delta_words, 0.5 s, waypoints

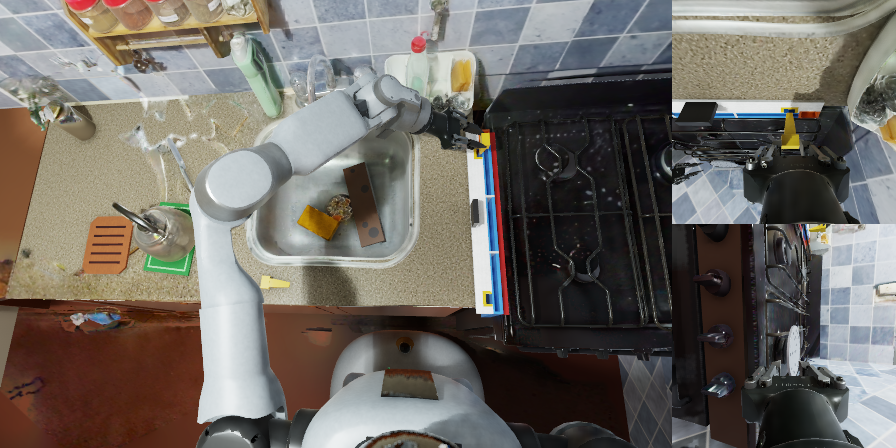R 646 929 10, 4 29 96, 1 -96 29, 30. L 196 889 435, 79 62 -3, 3 1 100, 30. Camera 1363, -15 95 27, 99 16 0

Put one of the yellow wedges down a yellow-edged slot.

R right 0 close 1 L down 36 tipaway 0 close 30
